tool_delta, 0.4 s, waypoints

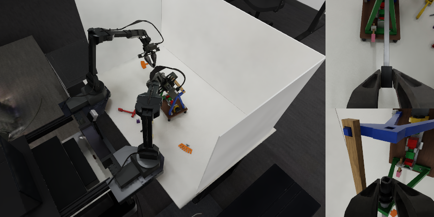R 48 1014 891, 37 83 41, -72 54 -43, 14. L -65 1019 1087, 33 76 -56, -86 -1 -51, 15. Camera 1231, 0 81 58, 100 0 0

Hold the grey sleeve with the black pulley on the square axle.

R500500499501498500486 L508500500501500500485
